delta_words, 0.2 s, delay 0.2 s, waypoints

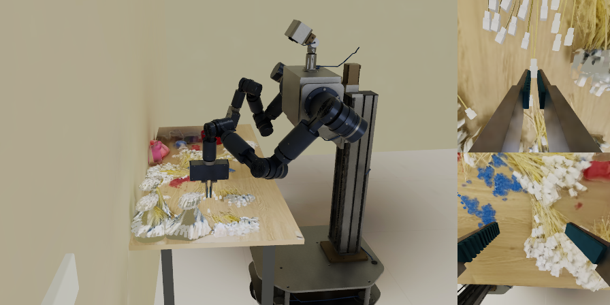R -17 727 2217, -31 95 -4, -11 1 99, 92. L -86 807 1687, -4 99 15, 99 2 14, 9. Camera 855, 0 34 94, 100 0 0

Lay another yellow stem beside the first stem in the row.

L left 91 down 20 near 121 tipnear 3 ccw 24 tipleft 9 close 7
